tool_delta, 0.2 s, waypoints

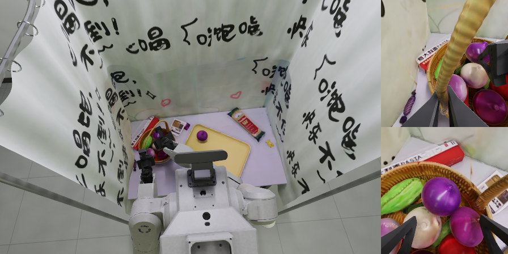R -216 1372 652, -33 72 61, 86 -5 52, 89. L -311 1341 522, -24 50 83, 96 0 28, 11. Camera 1492, -1 88 47, 100 2 0

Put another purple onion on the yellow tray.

R508495504500500500501 L500500500500500500495
